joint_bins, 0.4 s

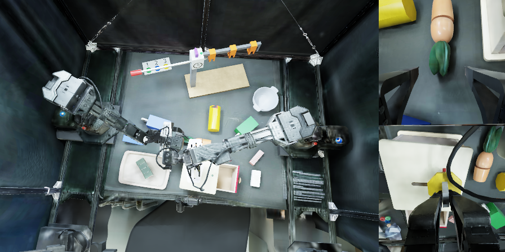R joints 20 31 -32 -2 92 21, -174 -3 171, 3 -3 -100, 100 1 3, 8. L joints -21 8 45 -90 -24 85, -62 71 50, 16 -66 -74, -96 6 -26, 60. Camera -275 21 1054, 27 2 -96, 7 -100 0

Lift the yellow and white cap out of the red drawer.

126 130 129 128 122 126 0 128 128 128 129 128 128 239
